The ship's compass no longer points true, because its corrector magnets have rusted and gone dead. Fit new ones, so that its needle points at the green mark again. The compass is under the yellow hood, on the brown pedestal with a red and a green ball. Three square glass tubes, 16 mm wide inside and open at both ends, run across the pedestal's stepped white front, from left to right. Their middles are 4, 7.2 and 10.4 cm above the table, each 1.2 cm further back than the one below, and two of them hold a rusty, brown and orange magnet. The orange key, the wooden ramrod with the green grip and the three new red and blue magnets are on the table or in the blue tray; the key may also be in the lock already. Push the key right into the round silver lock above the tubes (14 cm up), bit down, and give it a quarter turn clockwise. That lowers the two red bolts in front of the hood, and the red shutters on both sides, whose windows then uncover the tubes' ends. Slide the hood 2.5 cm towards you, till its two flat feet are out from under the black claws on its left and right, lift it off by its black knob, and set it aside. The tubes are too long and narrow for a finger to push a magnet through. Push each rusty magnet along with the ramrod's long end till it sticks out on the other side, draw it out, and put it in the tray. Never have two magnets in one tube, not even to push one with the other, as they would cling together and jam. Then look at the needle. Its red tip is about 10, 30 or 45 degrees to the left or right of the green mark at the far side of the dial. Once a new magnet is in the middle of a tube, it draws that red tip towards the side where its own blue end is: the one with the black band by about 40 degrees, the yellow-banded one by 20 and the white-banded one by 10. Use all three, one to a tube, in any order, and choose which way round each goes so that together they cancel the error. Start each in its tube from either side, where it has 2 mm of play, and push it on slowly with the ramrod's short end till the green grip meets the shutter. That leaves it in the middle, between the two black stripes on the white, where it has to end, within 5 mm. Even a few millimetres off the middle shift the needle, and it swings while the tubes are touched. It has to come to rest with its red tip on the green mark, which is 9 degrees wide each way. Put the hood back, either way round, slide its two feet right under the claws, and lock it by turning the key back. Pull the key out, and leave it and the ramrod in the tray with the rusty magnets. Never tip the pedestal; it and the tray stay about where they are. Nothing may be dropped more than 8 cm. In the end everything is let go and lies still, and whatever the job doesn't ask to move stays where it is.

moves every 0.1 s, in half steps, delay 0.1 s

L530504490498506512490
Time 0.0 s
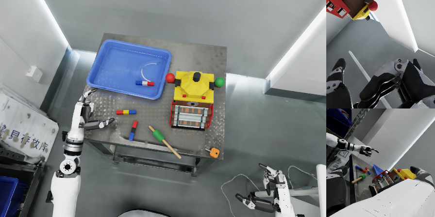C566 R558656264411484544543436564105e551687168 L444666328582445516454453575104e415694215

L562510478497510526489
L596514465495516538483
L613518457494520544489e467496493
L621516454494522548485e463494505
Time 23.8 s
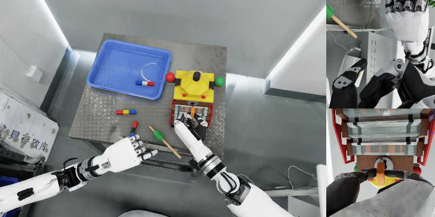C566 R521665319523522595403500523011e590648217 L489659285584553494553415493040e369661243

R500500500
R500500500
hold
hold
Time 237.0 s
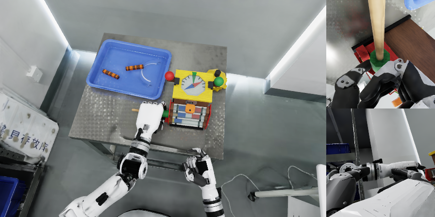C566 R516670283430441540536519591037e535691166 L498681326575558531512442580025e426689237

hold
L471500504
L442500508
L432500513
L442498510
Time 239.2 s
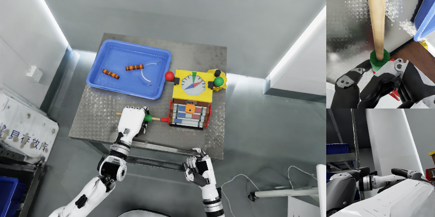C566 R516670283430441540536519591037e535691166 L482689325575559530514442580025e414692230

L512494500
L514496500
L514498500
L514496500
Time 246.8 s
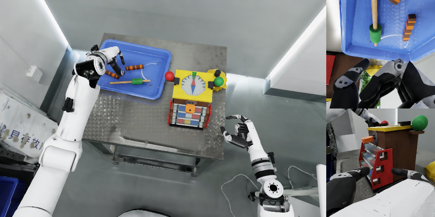C566 R555674318418514555556505582037e572677199 L458672371571571507490501600034e425649279

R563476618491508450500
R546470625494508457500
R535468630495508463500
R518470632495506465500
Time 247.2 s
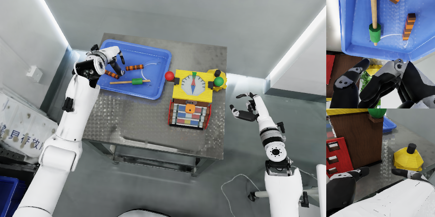C566 R564676338429542556560495580037e576666218 L458672371571571507490500600034e425649279

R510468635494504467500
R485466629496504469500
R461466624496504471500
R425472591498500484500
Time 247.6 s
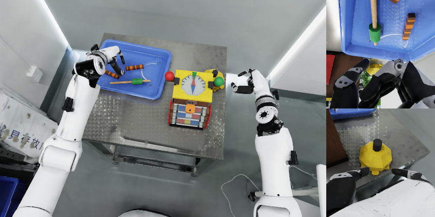C566 R567676362445563555561486578037e568652241 L458672371571570507490500600034e425649279

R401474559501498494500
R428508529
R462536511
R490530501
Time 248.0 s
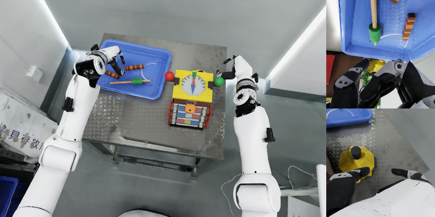C566 R554676372448565555560482578037e555645253 L458672371571570507490500600034e425649279

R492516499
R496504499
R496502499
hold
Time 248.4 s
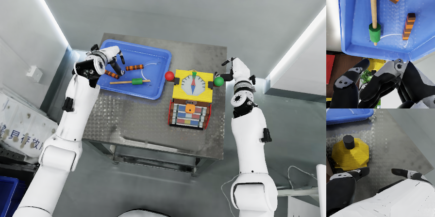C566 R554677372448565555560483578037e554646253 L458672371571571507490500600034e425649279

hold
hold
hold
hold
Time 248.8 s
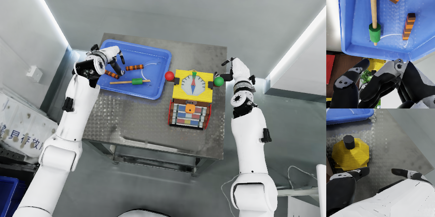C566 R553677372448566555560483578037e554646253 L458672371571571507490500600034e425649279

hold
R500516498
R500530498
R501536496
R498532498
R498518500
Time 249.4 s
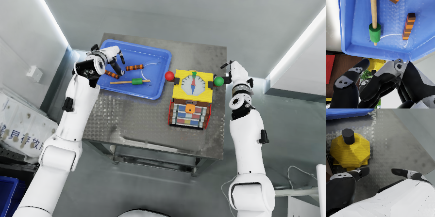C566 R554683372448566555560482578037e553647253 L458672371571571507490500600034e425649279

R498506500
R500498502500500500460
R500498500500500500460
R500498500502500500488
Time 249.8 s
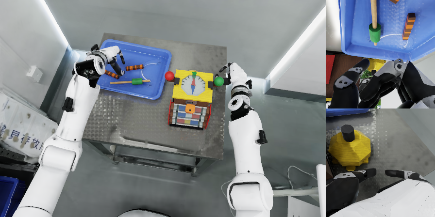C566 R553684372448566554560483578000e552648253 L458672371571571507490500600034e425649279

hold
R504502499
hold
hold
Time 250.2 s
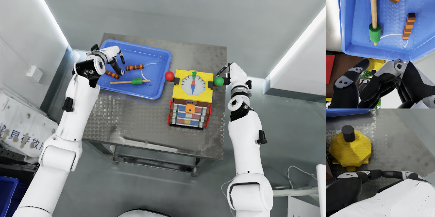C566 R553684372448566555560483578000e552648253 L458672371571571507490500600034e425649279

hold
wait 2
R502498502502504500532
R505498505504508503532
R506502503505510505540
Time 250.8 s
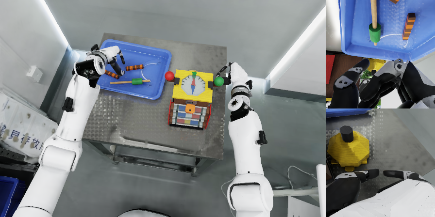C566 R554683372449564558563481576023e552649252 L458672371571571507490500600034e425649279

R504504503505510505540
R501510504507510505540
R499510506507512505540
R485520504503508505533
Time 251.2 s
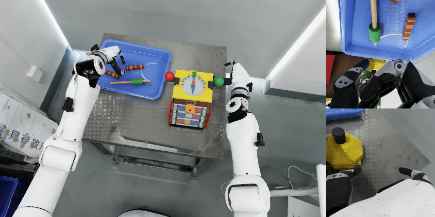C566 R556683373453559565569479569078e551651252 L458672371571571507490500600034e425649279

R475526503500502502519
R471528502500500500507
R473524502
R480516501
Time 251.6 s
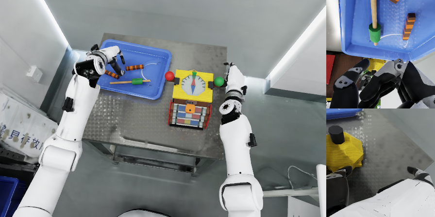C566 R552688374453558567571479568094e547652253 L458672371571571507490500600034e425649279

R488508500
R496502501
hold
hold
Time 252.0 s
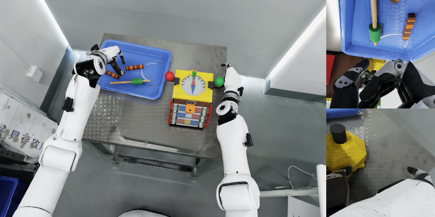C566 R551689374453558566570479568094e546652253 L458672371571571507490500600034e425649279

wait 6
R502502498
R507504495
R511504495
R513508494
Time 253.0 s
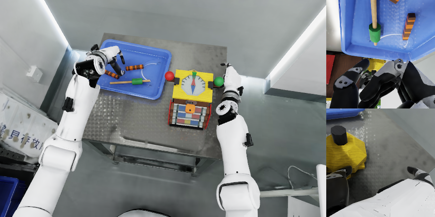C566 R551689374453558566570479568094e546652253 L458672371571571507490500600034e425649279

R511508493
R511508493
R515508494
R511506495
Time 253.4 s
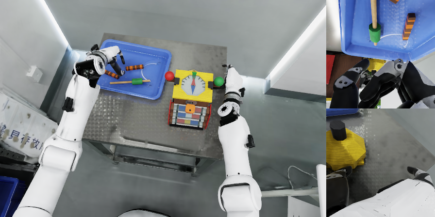C566 R553689373453558566570479568094e547653252 L458672371571571507490500600034e425649279

R511508495
R511510495
R513510494
R509512495
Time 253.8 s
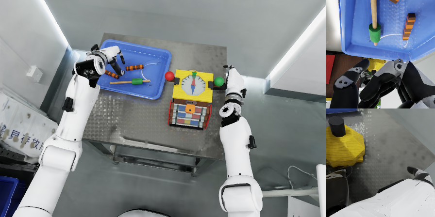C566 R555690372453559566570479568094e548653252 L458672371571571507490500600034e425649279

R506514497
R504510499
R500506500
R500506500
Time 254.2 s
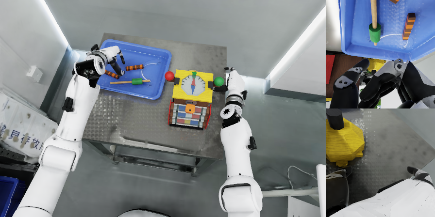C566 R555692372453559566570479568094e548653252 L458672371571571507490500600034e425649279

R500506500
R500508500
R500508502
R500506500
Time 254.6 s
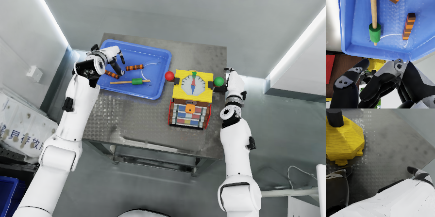C566 R556694372453559566570479568094e547653252 L458672371571571507490500600034e425649279

R500500500
R500500500
hold
hold
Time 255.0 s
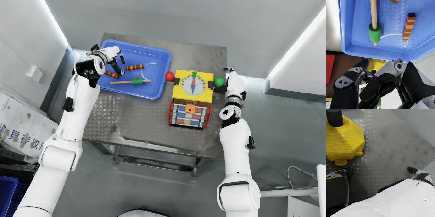C566 R556694372453559566570479568094e546652253 L458672371571571507490500600034e425649279

hold
hold
R500496500
R498492500
R500490500
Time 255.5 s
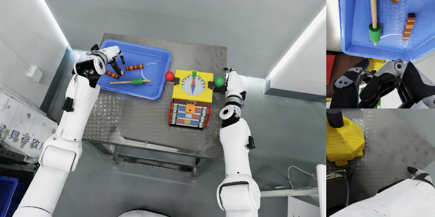C566 R555693372453558566570479568094e546652253 L458672371571571507490500600034e425649279

R502496498
R500498498
R496500497
R494500497
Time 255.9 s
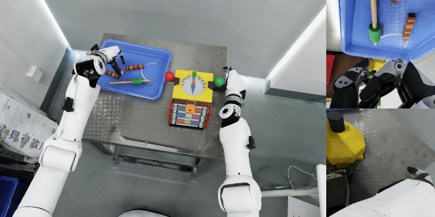C566 R554692372453558566570479568094e547653252 L458672371571571507490500600034e425649279

R496500497
R496502499
R494504499
R490504499
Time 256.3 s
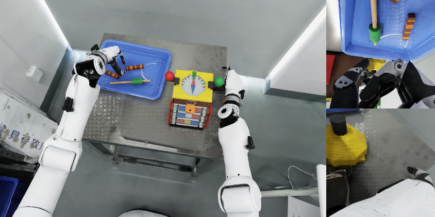C566 R553692372453558566570479568094e547654251 L458672371571571507490500600034e425649279

R490502499
R492504499
R492504499
R488504498
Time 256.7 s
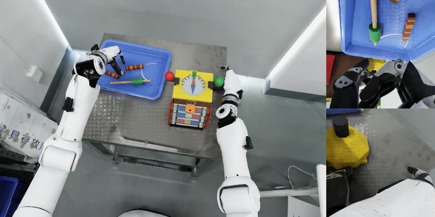C566 R551692372453558566570479568094e547655251 L458672371571571507490500600034e425649279

R492504499
R496508497
R498510498
R498512500
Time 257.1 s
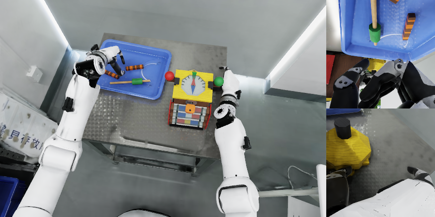C566 R550692372453558566570479568094e546655251 L458672371571571507490500600035e425649279

R498512500
R498510500
R500510500
R500500500
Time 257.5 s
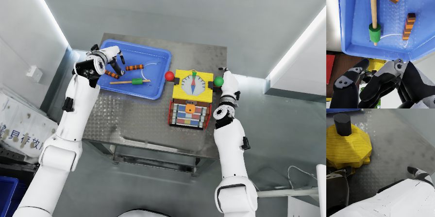C566 R550693372453558567570479568094e545655252 L458672371571571507490500600035e425649279

R500500500500500500500
hold
R502504498
hold
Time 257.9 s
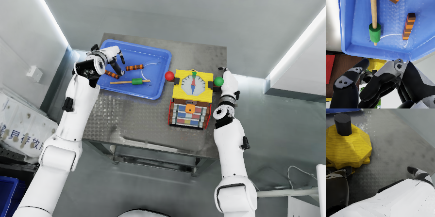C566 R549693372453558567570479568094e545655252 L458672371571571507490500600035e425649279

hold
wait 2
R502502500
R502504500
R502506500498500500500
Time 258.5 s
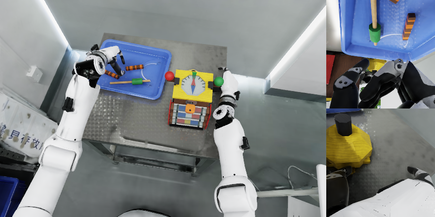C566 R549693372453557567570478568094e545655252 L458672371571571507490500600035e425649279

R500508500
R500506498
R500506498
R504506499
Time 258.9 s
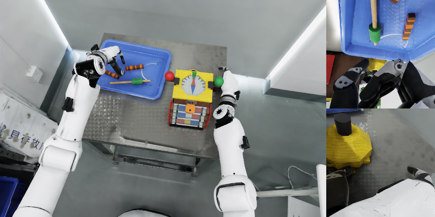C566 R550693373453558567570479568094e545654252 L458672371571571507490500600035e425649279

R508506499
R514506498
R518506498
R523506497
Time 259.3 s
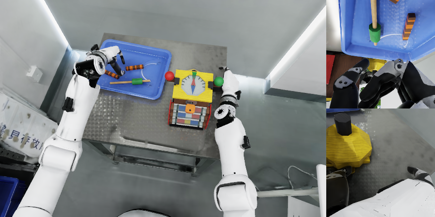C566 R550693373452557567570479568094e545653253 L458672371571571507490500600035e425649279

R527506498
R529506498
R529506498
R524506499
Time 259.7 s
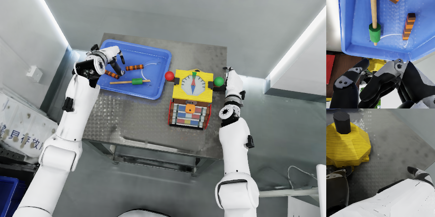C566 R555693373452557567570479568094e545650254 L458672371571571507490500600035e425649279

R523504497e490472515
R515504496
hold
hold
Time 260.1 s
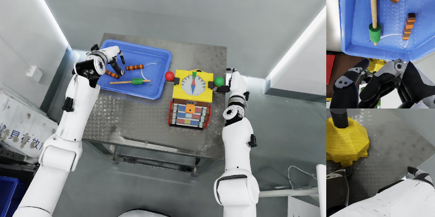C566 R558695372453558566570479568094e543646256 L458672371571571507490500600035e425649279

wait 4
R498494502498500500500
R498490502
R498486502
R492484503e473464519
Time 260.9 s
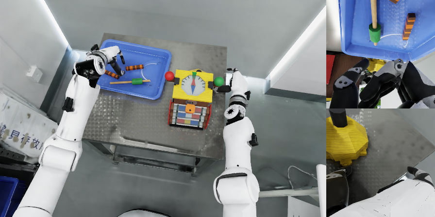C566 R559694372453559566570480568094e542643258 L458672371571571507490500600035e425649279

R487482504504500499500
R487486504506502499500
R488492502504504499500
R485494504504502499500
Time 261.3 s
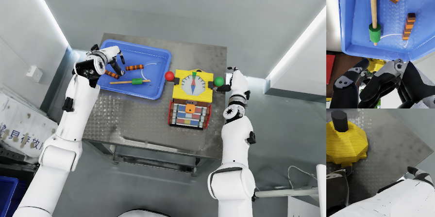C566 R559692372455558567571478567094e538639260 L458672371571571507490500600035e425649279

R485496504506502499500
R488498502506502499500
R488502500506502499500
R488500500506504499500
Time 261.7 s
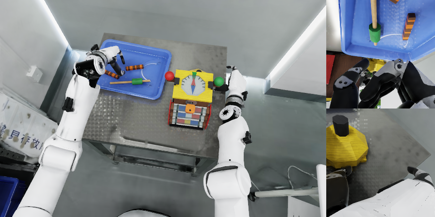C566 R557691373457556571572473564094e535638260 L458672371571571507490500600035e425649279

R490504499
R488504500502502500500
R492504503
R492508501
